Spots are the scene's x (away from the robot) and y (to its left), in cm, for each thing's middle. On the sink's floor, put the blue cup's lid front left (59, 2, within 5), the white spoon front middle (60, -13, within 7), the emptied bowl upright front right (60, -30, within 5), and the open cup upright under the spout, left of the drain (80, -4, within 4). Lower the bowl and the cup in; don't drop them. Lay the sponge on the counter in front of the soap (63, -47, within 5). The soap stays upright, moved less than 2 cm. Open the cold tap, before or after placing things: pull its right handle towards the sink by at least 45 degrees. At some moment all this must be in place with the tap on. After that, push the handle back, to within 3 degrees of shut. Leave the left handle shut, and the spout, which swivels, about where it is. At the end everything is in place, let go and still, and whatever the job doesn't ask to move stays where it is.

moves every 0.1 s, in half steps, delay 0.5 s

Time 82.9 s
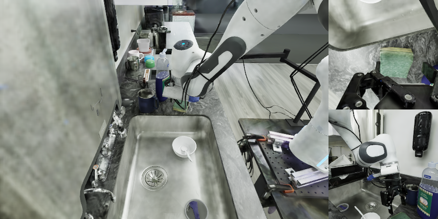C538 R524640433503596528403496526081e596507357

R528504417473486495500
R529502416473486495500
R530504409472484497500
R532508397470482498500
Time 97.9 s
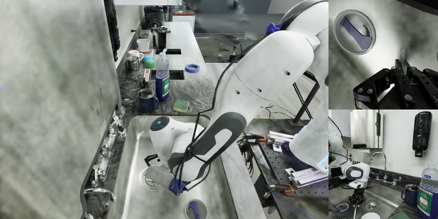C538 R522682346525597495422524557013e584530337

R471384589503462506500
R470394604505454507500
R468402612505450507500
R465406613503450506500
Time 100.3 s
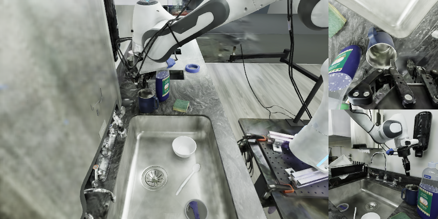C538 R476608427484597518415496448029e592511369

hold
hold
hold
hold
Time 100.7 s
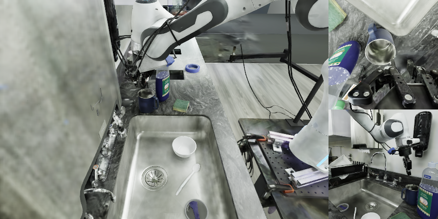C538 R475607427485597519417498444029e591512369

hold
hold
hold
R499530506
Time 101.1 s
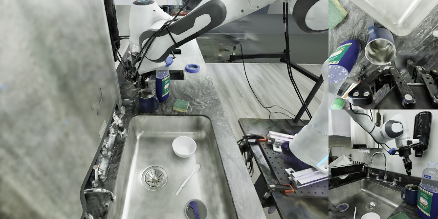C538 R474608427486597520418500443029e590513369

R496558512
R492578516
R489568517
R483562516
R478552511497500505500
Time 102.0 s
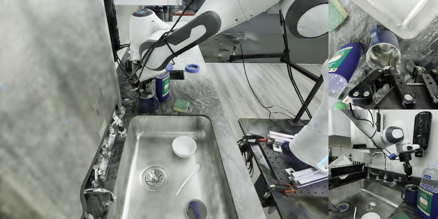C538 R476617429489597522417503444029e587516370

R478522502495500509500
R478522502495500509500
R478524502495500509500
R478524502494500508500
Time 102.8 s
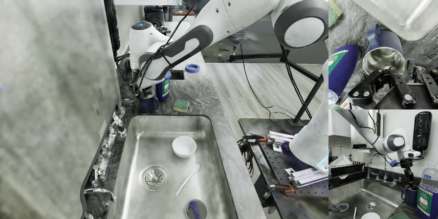C538 R475626431490597522417504444029e584522371

R483506498495500509500
R483504498495500509500
R483504498495500509500
R488504498495498504500
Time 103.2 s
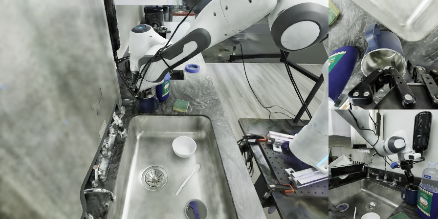C538 R474628432490597522417504445029e583523371

R493504501
R496502500
hold
hold
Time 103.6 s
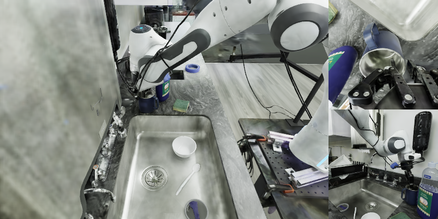C538 R473629432489597522416502445029e583523372

hold
hold
R502500501500500500470
R502500501500500500470
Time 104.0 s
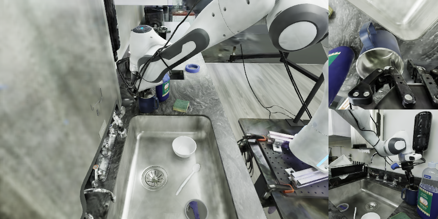C538 R472629432487597520417500445029e583524372

R502500501500500500472
R502500501500500500481
R502500501500500500490
R502500501500500500494
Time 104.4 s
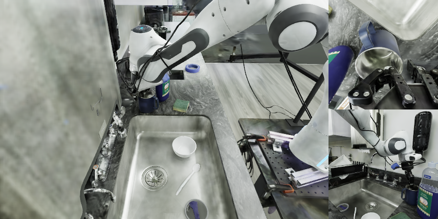C538 R472629432487597520417500444028e582524372

R502500501500500500494
R502500501500500500494
hold
hold
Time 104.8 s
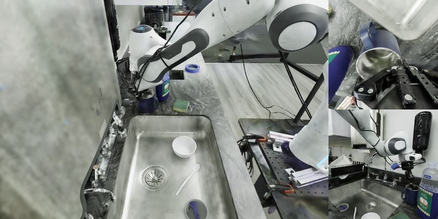C538 R472629432487597520417500444006e583524372

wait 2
R502478501
R502456501
R502434501
R503414499
R506422497
R510440494
R513462493
R514476494
R514482494
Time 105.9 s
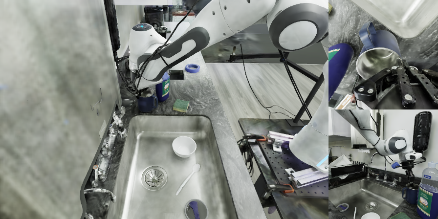C538 R471627432486597520417499444006e583523373

R512480495
R508482497
R505486498
R504494500
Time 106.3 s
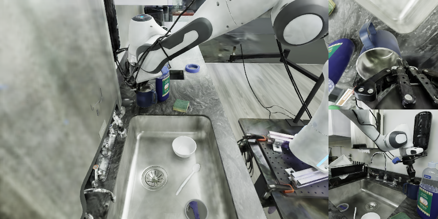C538 R470620432485597519417498444006e585521373

hold
R502504501
R503506499
R502504501
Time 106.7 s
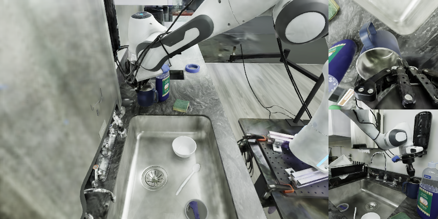C538 R472618432486597519417499444006e585520372

R500504500
hold
hold
hold
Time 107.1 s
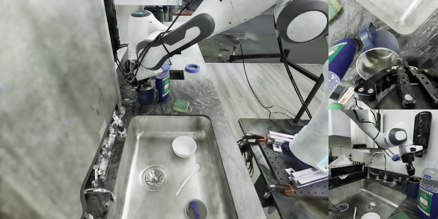C538 R472617432487597520418500443006e586519372

R508504472501494503494
R516506443501486503494
R525508418501480503494
R524504429499482502494
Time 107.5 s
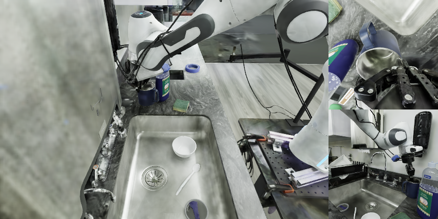C538 R472618432487597519417500444006e586519372

R530502426499480502494
R532500426499476502494
R536502419499472502494
R530500434498478504494
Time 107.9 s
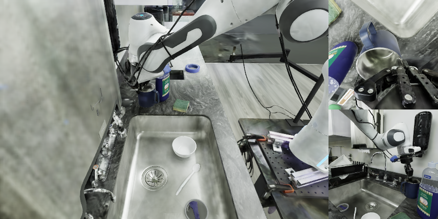C538 R473619428487597520419501442006e586518370

R528500429498478504494
R530500426498476504494
R531500415498472504494
R524498433498476504494
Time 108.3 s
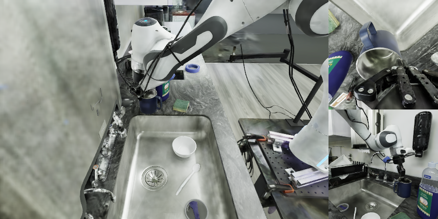C538 R476621417486597519424502435006e590513366

R523498431498476504494
R522500428498476504494
R524502420498474504494
R517500437498480504494
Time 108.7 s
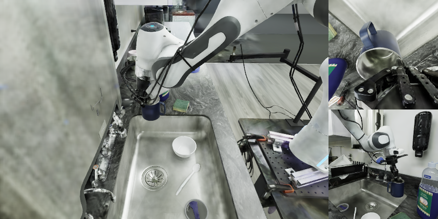C538 R481622406484597518430502429006e594509363

R518500432498476504494
R515500429498474504494
R516502418500470504494
R512500439500476504494
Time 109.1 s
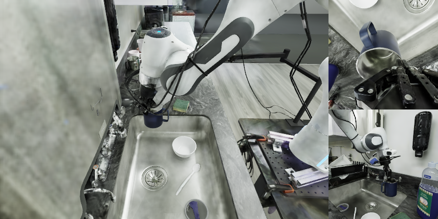C538 R484624394483597516438501422006e597506360

R512500434500472504494
R511502431498468504494
R510504421498464504494
R507500440498472504494
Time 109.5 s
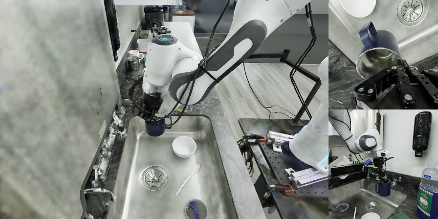C538 R487626383482597513446501416006e600504358

R504502437500472504494
R504504432500470504494
R506506420500466504494
R503502438498472504494
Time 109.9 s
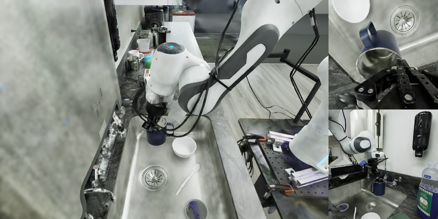C538 R490628371480597511457501410006e602502356

R502504436497472505494
R501504433497470505494
R500508423499468506494
R498504440500476504494
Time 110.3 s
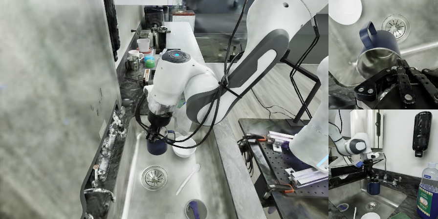C538 R492631360479597508470501405006e602502354

R498508436500474504494
R495512432500470504494
R494518422498466504494
R491516441498474504494
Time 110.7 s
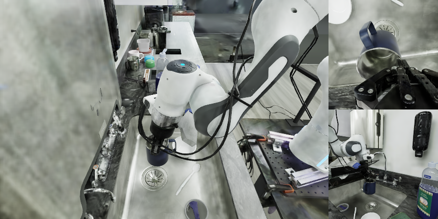C538 R494633349478597504483501401006e603502353

R481530442498474504494
R471542444499472506494
R465548443499474506494
R448564452499480506494
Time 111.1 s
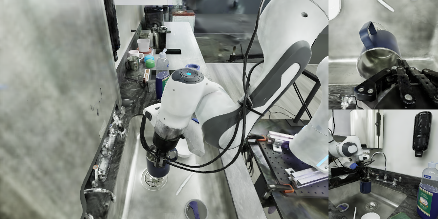C538 R497635338478598502496501400006e603502351

R435576465498488504494
R425582474498494504494
R423586484497496505494
R424580489497496505494
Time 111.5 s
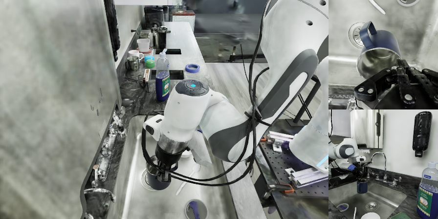C538 R498638328478598498509500400006e601504349

R429570492497498505494
R435558495497498505494
R440546498497498505494
R448530500495498504494
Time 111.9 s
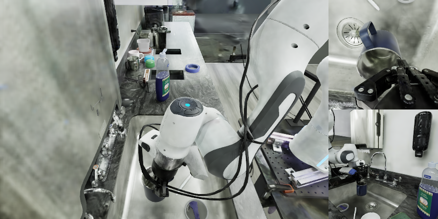C538 R495648322479598498514501401006e595511346

R457526500495498504494
R463524501495498504494
R468524501495498504494
R470524500495498504494
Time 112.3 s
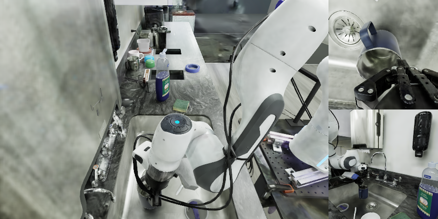C538 R490658321478598498515501401006e588519344

R472526501495498504494
R473526499495500504494
R473522499495500504494
R473516499495500504494
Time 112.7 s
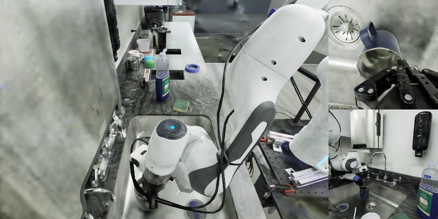C538 R488661321478598498515502401006e586523343

R473510499495500504494
R473508499495500504494
R473506499495500504494
R478506500
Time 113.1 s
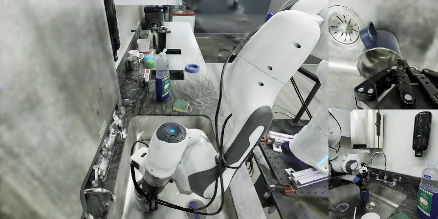C538 R487664321478598498515502401006e585525343

R484506501
R491504500
hold
R504504497
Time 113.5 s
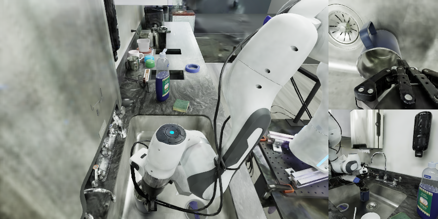C538 R486665321477597498515502401006e584526343

R505504498
R505504498
R505504498
R505504498
